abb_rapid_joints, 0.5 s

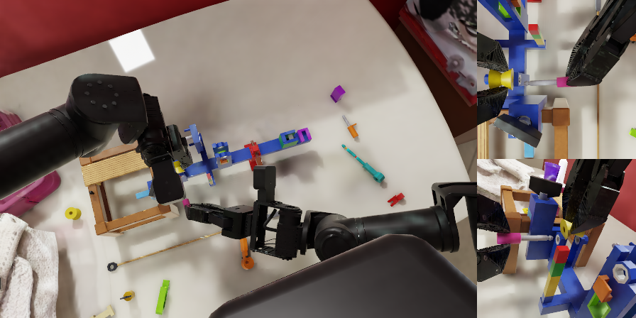R joints -16 -35 81 -107 -92 -16 -19, 287 106 118, 50 70 -50, 2 -59 -81, 14. L joints -90 30 -120 -88 -18 -29 -55, 386 105 142, -8 0 -100, 4 100 -1, 21. Camera 168 29 942, 23 -8 -97, -33 -94 0
T_ROB_R: MoveAbsJ [-16.2,-35.0,80.9,-106.7,-92.4,-16.5,-19.1], vmax, fine, tool0;
T_ROB_R: g_MoveTo 14.3;
T_ROB_L: MoveAbsJ [-90.0,30.3,-120.3,-88.4,-18.4,-28.6,-54.7], vmax, fine, tool0;
T_ROB_L: g_MoveTo 20.8;

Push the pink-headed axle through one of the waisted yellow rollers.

T_ROB_R: g_MoveTo 0.0;
T_ROB_L: MoveAbsJ [-86.6,20.6,-121.3,-64.4,-8.9,-47.2,-54.9], vmax, fine, tool0;
T_ROB_L: g_MoveTo 0.0;
